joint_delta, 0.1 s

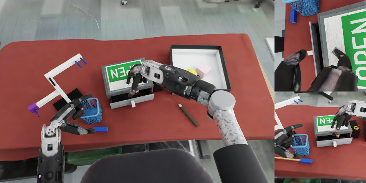R joints -82 -24 78 -49 -23 35 40, 466 -28 96, -24 36 -90, 96 -4 -27, 66, tips 20 -5 141, 23 83 146, 4 36 88, -12 31 84, -31 31 83. L joints -15 7 5 -96 -4 -11 -51, 346 119 174, -8 -100 5, 89 -5 45, 103, tips 10 -22 135, 11 109 141, 15 37 84, 30 31 80, 47 27 75. Camera 98 -6 766, 46 -7 -89, -16 -99 -1

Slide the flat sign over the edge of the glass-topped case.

R519466498420492537476506t500500500i500501500
